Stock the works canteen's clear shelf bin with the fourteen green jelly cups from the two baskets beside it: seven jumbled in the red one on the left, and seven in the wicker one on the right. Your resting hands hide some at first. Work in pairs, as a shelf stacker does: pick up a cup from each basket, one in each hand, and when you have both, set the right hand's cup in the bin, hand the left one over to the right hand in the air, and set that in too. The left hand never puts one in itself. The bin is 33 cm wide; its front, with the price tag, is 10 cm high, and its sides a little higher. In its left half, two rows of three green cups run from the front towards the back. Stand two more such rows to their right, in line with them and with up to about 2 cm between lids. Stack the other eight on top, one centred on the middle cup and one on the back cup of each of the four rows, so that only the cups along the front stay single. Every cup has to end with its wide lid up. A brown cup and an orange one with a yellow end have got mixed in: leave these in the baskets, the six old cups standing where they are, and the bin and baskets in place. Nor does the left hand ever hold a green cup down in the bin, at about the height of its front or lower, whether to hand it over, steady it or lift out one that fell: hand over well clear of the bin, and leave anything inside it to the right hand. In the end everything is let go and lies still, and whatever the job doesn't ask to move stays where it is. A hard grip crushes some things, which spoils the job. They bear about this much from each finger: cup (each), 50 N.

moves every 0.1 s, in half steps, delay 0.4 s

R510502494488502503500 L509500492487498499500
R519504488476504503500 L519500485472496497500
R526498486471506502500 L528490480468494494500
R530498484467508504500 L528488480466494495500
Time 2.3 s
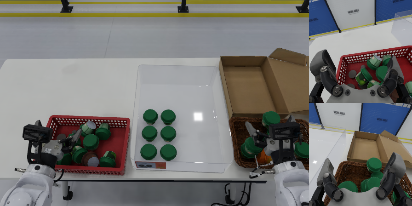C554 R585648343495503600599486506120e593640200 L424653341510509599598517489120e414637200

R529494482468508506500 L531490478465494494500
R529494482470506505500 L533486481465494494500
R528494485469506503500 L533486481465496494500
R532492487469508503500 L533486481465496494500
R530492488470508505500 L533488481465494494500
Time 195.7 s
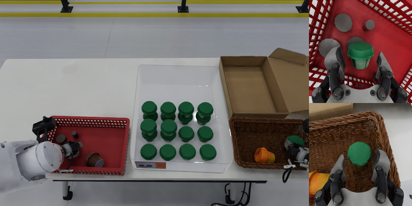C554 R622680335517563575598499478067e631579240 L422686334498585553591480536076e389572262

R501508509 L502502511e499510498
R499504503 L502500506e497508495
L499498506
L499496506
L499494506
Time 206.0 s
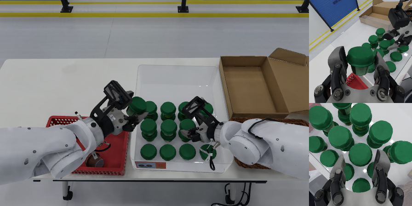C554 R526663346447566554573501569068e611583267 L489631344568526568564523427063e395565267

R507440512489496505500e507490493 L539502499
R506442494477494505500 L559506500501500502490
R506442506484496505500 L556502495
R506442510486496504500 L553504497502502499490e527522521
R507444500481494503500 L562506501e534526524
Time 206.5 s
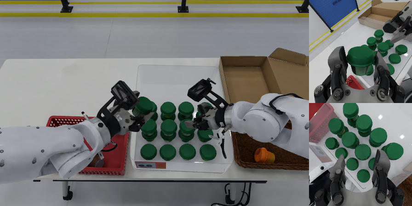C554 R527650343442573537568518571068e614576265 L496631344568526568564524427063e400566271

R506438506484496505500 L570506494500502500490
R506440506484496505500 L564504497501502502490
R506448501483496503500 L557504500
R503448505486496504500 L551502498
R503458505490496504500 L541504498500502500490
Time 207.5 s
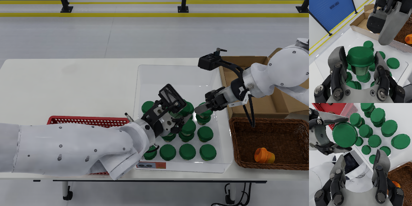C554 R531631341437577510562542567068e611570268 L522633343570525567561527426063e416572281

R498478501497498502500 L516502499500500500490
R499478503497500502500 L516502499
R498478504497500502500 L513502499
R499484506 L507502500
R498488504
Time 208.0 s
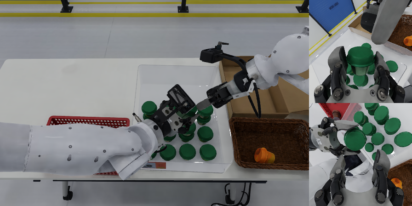C554 R531626340436577503560547565068e609570269 L527633343570525567561527426063e419574282

R497490502
R495490503
R497490502
R497490502
R497492502
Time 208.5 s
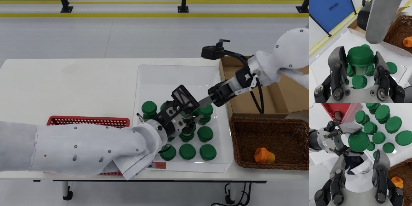C554 R532625340436577502560548564068e608570270 L528633343570525567561527426063e421574283

R498496501
hold
hold
hold
R488512503
R477526505
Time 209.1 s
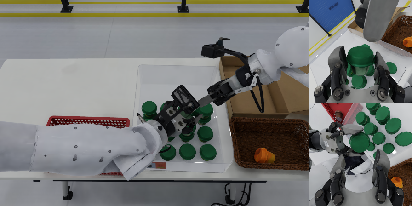C554 R531624341435576503560548564068e608570270 L528633343570525567562527426063e421575283

R473538503
R478536502
R482530502
R487526501
R491522501
R493520500
R494518502
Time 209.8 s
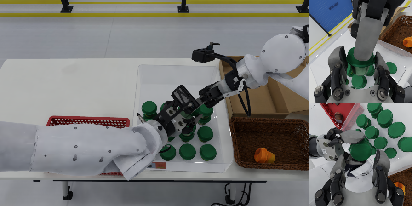C554 R525629342435576503559548565068e605572272 L528633343570525567562527426063e421575283

R494520502
R493518500
R494518499
R499512498
R502510499
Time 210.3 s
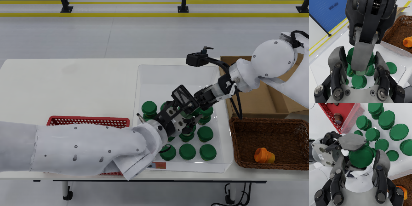C554 R522633342435576503559548565068e603573273 L528633343570525567562527426063e421575283

R503508501
R503506501
R503506501
R502506499
R502506499
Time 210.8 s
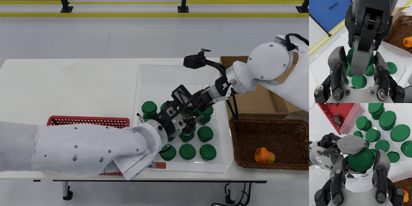C554 R521634342435576503559548565068e603574274 L528633343570525567562527426063e421575283

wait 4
R500500500501500502493
R500500500501500502493
R500500500500500500486
R499500498500500500486
R500500500500500500486
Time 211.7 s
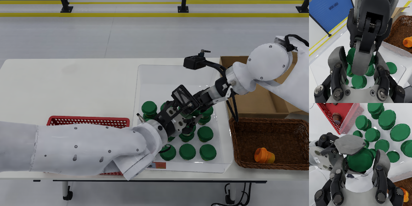C554 R521635342435576503559548565066e603574274 L528633343570525567562527426063e421575283

R500500500500500500493
R500500500500500500493 L500498500502500499514
R500500500500500500493 L499498498502500499514
L499500498500500500511
hold
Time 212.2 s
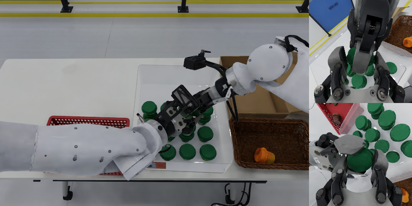C554 R522635342435576503559548565060e603574274 L528633343570525567562527426063e421575283

R516500511 L483496485
R536500522501500497490 L469490470
R540512522501504487490 L452490462
R532522513503508479490 L444490457498498501500
R524522504504506476490 L442492461
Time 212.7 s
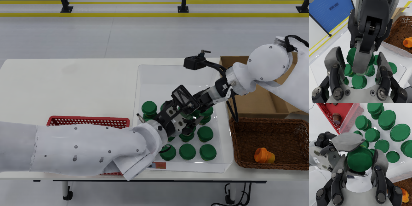C554 R524635343435576503559548565060e603574274 L526632341570524567562527426076e417573281

R522520501505504478490 L440500472494494502500
R521520503504504476490 L431510484491488501500
R520520502504506476490 L425516490488484500500e443510463
R512512500502504485490 L451512491491490501500e460512474
R514514500502502485490 L454510494490488499500
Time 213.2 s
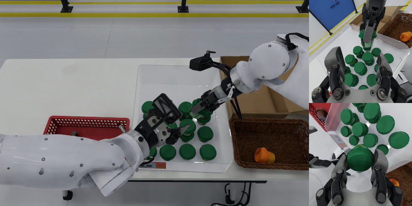C554 R531641345449586507569536563060e602572274 L514630334568526569564526427076e407571276

R521518503504504476490 L442510494487484499500
R522520501503506475490 L430516497484480501500
R520522502504506476490e488502507 L430516494484480501500
R523522502504504476490e488506507 L435514494487482501500
R513520499502504480490 L443514496488484500500
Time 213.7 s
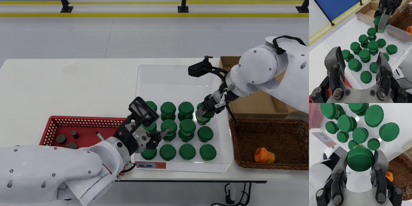C554 R537646346466593512578521560060e600570275 L498633332559533574572519434076e397571269

R509514499502504485490 L457510496491488501500e476508473
R509518499501502490490 L465508496491490501500e480510475
R507520500 L472506497493492500500
R506520501501500497490 L477504498494492499500
R506518501 L482504497496494500500
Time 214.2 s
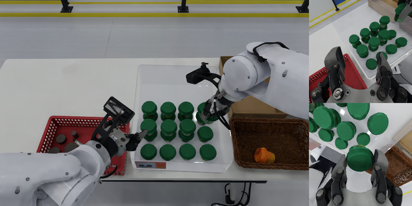C554 R542652346486598515583503556060e598570276 L482637332547543577582512444076e389571261

R504516502501502497490 L485504498496496500500
R504514502 L485504498497496499500
R503514501501500497490 L485504498497496499500
R504514502 L483506496496496500500
R503510501501500497490 L486506497
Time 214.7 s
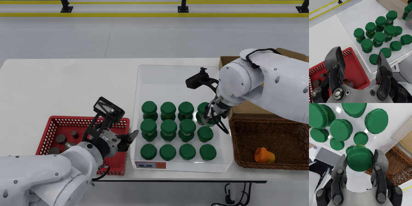C554 R543655346488598516583501556060e597571277 L478638331543546578585510448076e386572258

R501506502 L494502499
hold
hold
hold
hold
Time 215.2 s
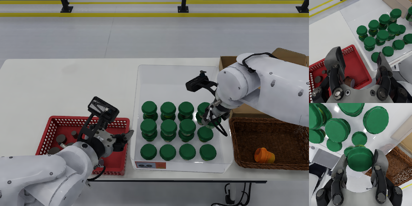C554 R543658346490598516583499556060e596572277 L475639331541547578586509450076e384571256

hold
R499518503 L479506497496492500500
R498536504 L457510496490486499500
R497552499 L438514496486482500500
R497550499 L437512497487482501500
R499544498499500498490 L444510498489484502500
R500530500 L461506499493488500500
R500520500 L468506499493490500500
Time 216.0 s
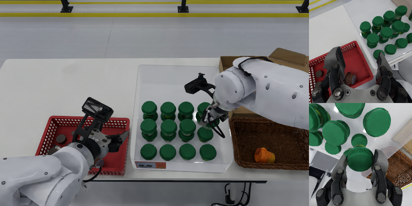C554 R543665347490598516583499556060e594575278 L466641331533553578590506457076e382571252

R500514500 L471506499496492500500
R500512500 L472502501496494500500e491508482
R500510500 L478504499496494500500
R500508500 L482500502497494499500
R499508498 L484502501
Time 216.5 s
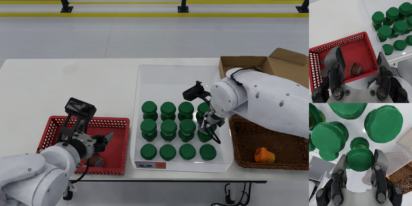C554 R543671347491598516583498555060e592578279 L457643330526558577594503465076e379571247

R499508498 L482502502498494501500
R500508500 L482502502498494501500
R500506500 L487502501
L492500503
hold
